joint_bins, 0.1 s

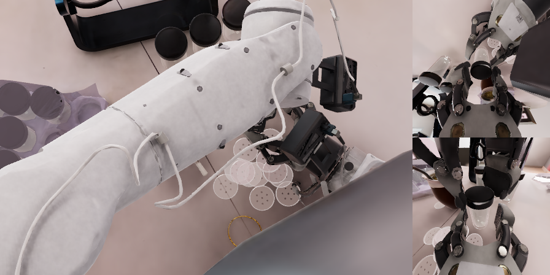R joints -114 -74 77 -92 -88 -7 -29, 328 -137 50, 91 41 -7, 41 -91 0, 63. L joints 0 -108 23 -62 19 -39 -59, 326 -134 93, 1 1 -100, -83 55 0, 45. Camera 197 17 978, 13 -8 -99, -49 -87 0

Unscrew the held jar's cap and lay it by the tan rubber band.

128 128 128 129 128 129 126 56 129 128 127 129 129 128 128 63
